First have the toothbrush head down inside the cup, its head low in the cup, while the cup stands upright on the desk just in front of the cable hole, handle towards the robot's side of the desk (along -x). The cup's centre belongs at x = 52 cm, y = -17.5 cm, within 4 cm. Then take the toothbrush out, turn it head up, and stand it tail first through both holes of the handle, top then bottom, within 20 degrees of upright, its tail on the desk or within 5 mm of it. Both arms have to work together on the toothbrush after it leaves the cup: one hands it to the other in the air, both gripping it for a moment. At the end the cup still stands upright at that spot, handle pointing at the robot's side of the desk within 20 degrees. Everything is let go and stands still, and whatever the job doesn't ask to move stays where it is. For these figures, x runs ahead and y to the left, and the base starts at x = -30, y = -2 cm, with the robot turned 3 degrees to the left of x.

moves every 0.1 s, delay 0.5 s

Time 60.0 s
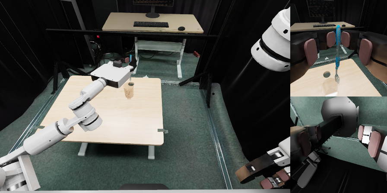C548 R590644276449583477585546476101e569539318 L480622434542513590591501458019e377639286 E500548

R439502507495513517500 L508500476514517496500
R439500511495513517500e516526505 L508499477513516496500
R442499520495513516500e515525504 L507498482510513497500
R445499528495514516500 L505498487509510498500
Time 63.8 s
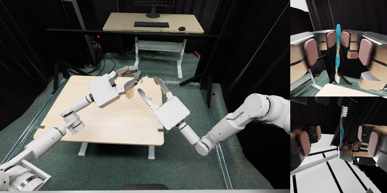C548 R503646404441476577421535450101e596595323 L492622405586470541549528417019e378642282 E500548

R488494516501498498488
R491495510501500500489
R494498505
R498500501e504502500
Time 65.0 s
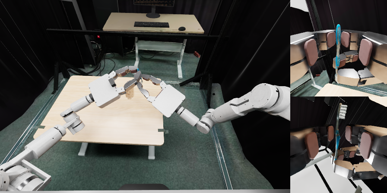C548 R493645415427483566434544439041e598587326 L492622405586470541549528417019e378642282 E500548

R497496503500500500494
R499498501500500500494e509502500
R499499500500500500495e511503500
R501498503500500501494
R501500501500500500492
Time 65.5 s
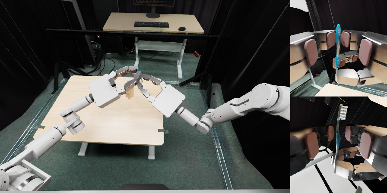C548 R493644415427483567434544439041e598587326 L492622405586470541549528417019e378642282 E500548

R500500500500500500492
R500500500500500500506
Re506501500
Re506501500
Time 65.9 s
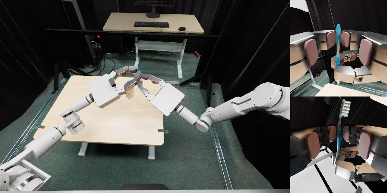C548 R492643416427483566434544439027e600587326 L492622405586470541549528417020e378642282 E500548

hold
hold
hold
hold
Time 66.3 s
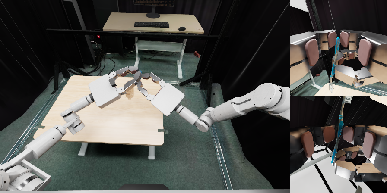C548 R491643416427483566434544439016e600587326 L492622405587470540548528417019e378642282 E500548

hold
hold
hold
hold
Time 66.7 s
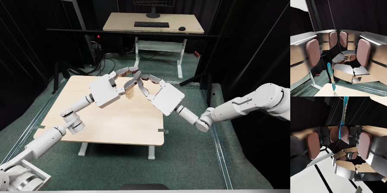C548 R492643416427483566434544439016e601588326 L492622405587470540548528417020e378642282 E500548

hold
hold
hold
B505500500
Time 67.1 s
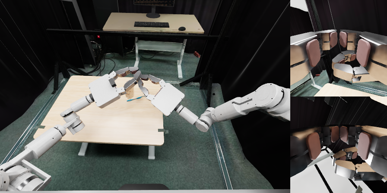C548 R492643416427483566434544439016e602588326 L492622405587470540548528417019e378642282 E500548

B510500500
B515500500
B518500500
B519500500
B519500500
B519500500
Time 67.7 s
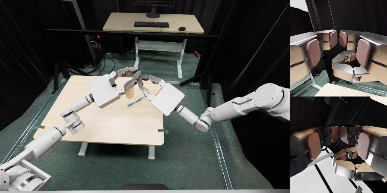C548 R492643416427483566434544439016e602588327 L492622405587470540548528417019e378642282 E500548

B519500500
B519500500
B519500500
B519500500
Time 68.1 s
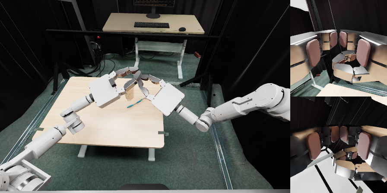C549 R494639412427483566434544439016e604584322 L494618401587470540548528417019e381638277 E500548

B519500500
B519500500
B519500500
B519500500
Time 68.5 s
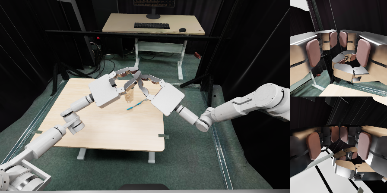C548 R491644413426483565435544438016e602589325 L491623402586470541549528417019e379643278 E500548

B519500500
B519500500
B520500500
B515500500
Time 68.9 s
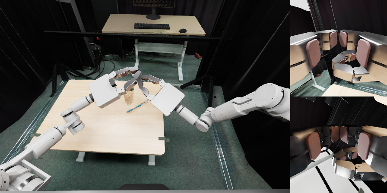C549 R496639412427483566434544439016e606584322 L496618401586470541548528417019e383638277 E500548

B510500500
hold
hold
hold
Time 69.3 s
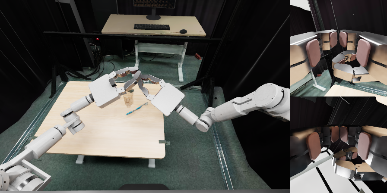C548 R495640415426483566435544438016e606585326 L495619404586470541549528417019e383639279 E500548

hold
hold
R503500497 L500501497502501501500
R508501493501499498500 L501502495505503503500
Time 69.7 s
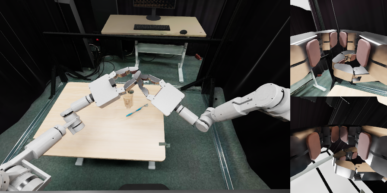C549 R494639412427483566434544439016e604584322 L494619401586470541549528417019e381638277 E500548

R516504487502498496500 L502504491509507507500
R523505482502497495500 L503505487512510510500
R530507475503497494540e530489500 L503506486515511511500
R536507471504497493540e533488499 L503507484516512512500
R537507472504495490517 L502508485516513513500
R536508471506493487506 L501509486517513513500
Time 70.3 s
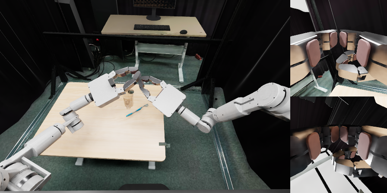C549 R496641409426484565436545438016e607583322 L494619399589471536545534417019e380635281 E500548

R528504479507493486500 L500509486516512513533
R519504485507493485500 L499510486516512513533e529434543
R513500490508492485500 L499512486516513513508
R508499493508492485500 L499509487515513513500
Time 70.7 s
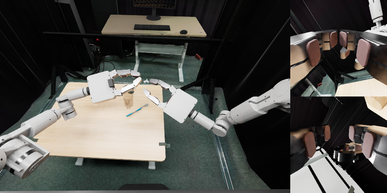C549 R509644397421489560445555437059e617578322 L495623392597482514522559422019e378620298 E500548

R507501495508492485500 L496517487516514513500
R506500495508492485500 L494520487515514514500
R506499495509492485500 L493521488515515514500
R506499494509491485500 L492521489515515514500
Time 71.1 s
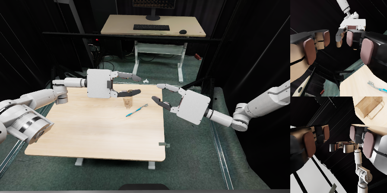C549 R519646388413501549466571439062e624565322 L495630384600502492494578438053e386597316 E500548

R506499494508491485500 L490522489515513515500
R503499498505496491500 L494512495509507508500
R500498500 L499502499502502502500e505501501
hold
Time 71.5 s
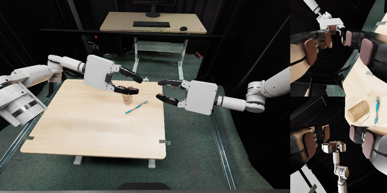C548 R523638388410516540491583445061e624542323 L494627381594526477467586462050e392577326 E500548

hold
hold
hold
hold
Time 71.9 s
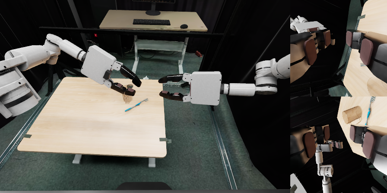C548 R524630385410528533510588453061e620523319 L490625377585544471450584482051e395563327 E500548

R500500499501499499500 L500503493501501502500
R501500498501498497500 L499506486503503504500
R502499496502497494500 L499509470507505507500
R503501496505495492500 L498514457510507510500e417532484
R504501495506493489500 L492519444514511514500e437521485
R505501494507493486500e476476485 L486519448516513515500e460503490
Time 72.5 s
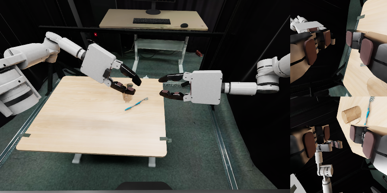C548 R521627388410528533511588454061e616519321 L487623379584545471449584482051e390561330 E500548

R505501494508492486500e473475483 L483514463515513515500
R504503493508491486500 L477512476514512516500
R504501494507493487500 L476503489514512516500
R503500495507494488500 L477499499514512515500e518479506
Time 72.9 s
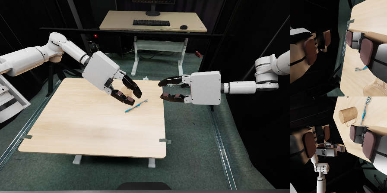C549 R522635380411536529522588459061e613521315 L487636360575559469437577494051e374571321 E500548

R503501495505494491500 L478502511513512515500e527486508
R502501496504495493500 L481504519513512515500
R502502498503497495500 L482513528514512515500
R500501499502498497500 L486520534514512515500
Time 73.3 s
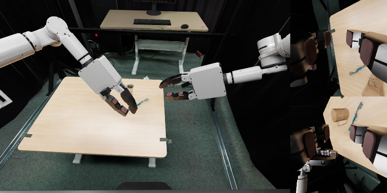C548 R527631380417551524544585471061e606507311 L482637349552580472422559523051e369562323 E500548

R500502499 L487522540513511515500
L490520544512512515500
L498534533508507510500
L507548521504503504500
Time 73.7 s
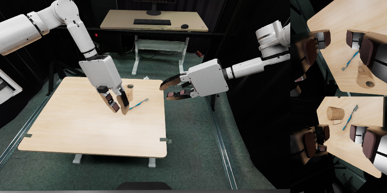C548 R529631378423559523556580481061e599501307 L471640355526595483417531547051e380555326 E500548

L506547512
L507539506e514528497
L505527503e512525497
L506517500
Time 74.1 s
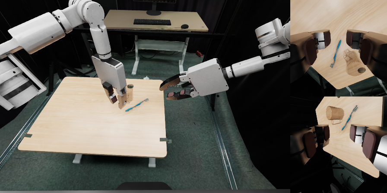C548 R529631378424561523558580482061e598500306 L465650373503600499423503564051e398557327 E500548

L502508500
hold
hold
hold
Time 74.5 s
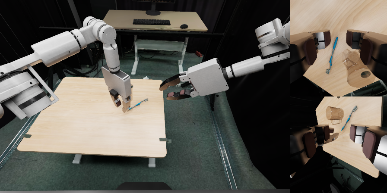C548 R529631378424561522558580483061e598500306 L467668379499600502424499565051e404565327 E500548

L503503502
L505506503
L505507503
L504507503e511511497
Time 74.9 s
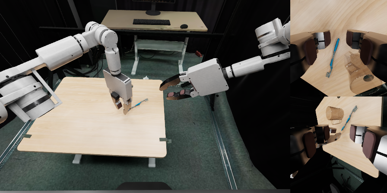C548 R529631378424561522558580483061e598500306 L468671378500600501424499565051e406568327 E500548

L504507503e511513497
L507507500
L504506501
L502506501
L502505501
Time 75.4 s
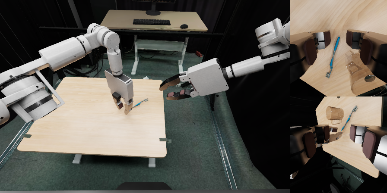C548 R529631378424561522558580483061e598500306 L469673380499600502424499565051e408568326 E500548

L502505501
L502505501
L502505501
L502504501
